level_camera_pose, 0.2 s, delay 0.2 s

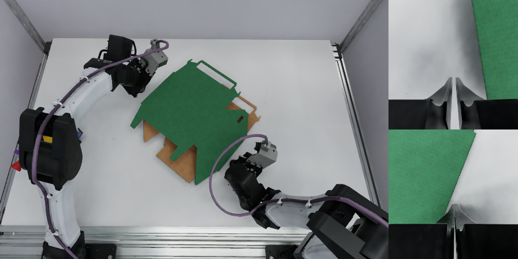R 127 839 271, -1 53 85, 87 42 -25, 0. L -174 791 511, 37 82 44, 62 14 -78, 0. Camera 860, 0 91 42, 100 0 0
R532710318499553585587542475000 L456698378537582544562514422000

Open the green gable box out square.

R532710318500553585587541474000 L456699378536582544562514423000
